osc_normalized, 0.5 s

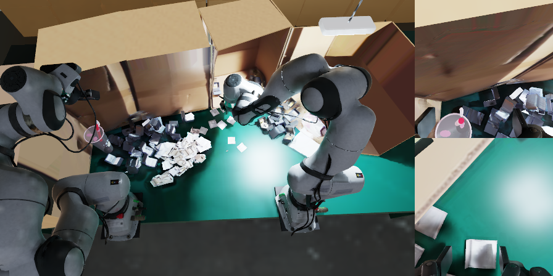R 463 -147 43, 13 -8 -99, -56 -83 0, 59. L 350 470 394, 47 -2 -88, 3 -100 4, 89. Camera -219 4 1156, 44 -1 -90, -4 -100 -1

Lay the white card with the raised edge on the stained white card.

[-0.018, -0.002, -0.030, 0.008, -0.002, 0.006, -0.32, 0.000, 0.000, 0.000, 0.000, 0.000, 0.000, -1.00]
